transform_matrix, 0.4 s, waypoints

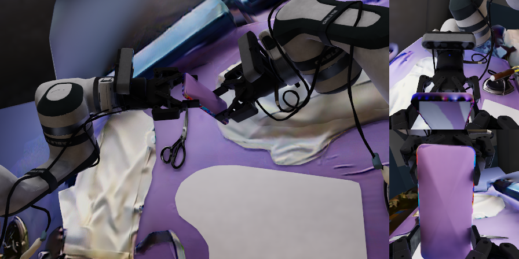R 589 56 218, -22 95 -21, 96 17 -21, 72. L 601 75 290, 6 -89 -46, -96 -17 21, 74. Camera 262 -246 893, 34 45 -83, 1 -88 -47
right matrix: 0.159 0.963 -0.216 0.589 0.247 0.173 0.953 0.056 0.956 -0.205 -0.211 0.218; gripper: 0.072
left matrix: 0.267 -0.962 0.060 0.601 -0.426 -0.174 -0.888 0.075 0.865 0.212 -0.456 0.290; gripper: 0.074

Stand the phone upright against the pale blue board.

right matrix: 0.159 0.963 -0.217 0.589 0.249 0.174 0.953 0.055 0.955 -0.206 -0.212 0.217; gripper: 0.089
left matrix: 0.261 -0.963 0.069 0.600 -0.427 -0.179 -0.886 0.073 0.866 0.202 -0.458 0.291; gripper: 0.033
